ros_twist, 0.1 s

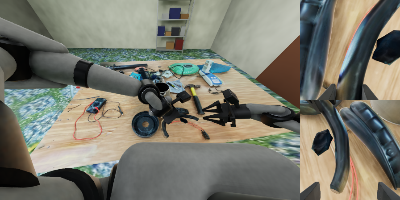R 297 -193 120, 26 81 -53, 95 -30 1, 44. L 305 -50 90, 23 -50 -83, -91 -41 0, 21. Base. Camera 64 59 449, 70 2 -71, 2 -100 -1

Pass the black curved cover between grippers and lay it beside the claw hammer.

right_twist: {linear: {x: 0.000, y: 0.000, z: 0.000}, angular: {x: 0.00, y: 0.00, z: 0.00}}
right_gripper: {position: 0.046}
left_twist: {linear: {x: 0.014, y: 0.016, z: 0.001}, angular: {x: 0.05, y: -0.05, z: 0.03}}
left_gripper: {position: 0.000}
cmd_vel: {linear: {x: 0.000, y: 0.000}, angular: {z: 0.00}}
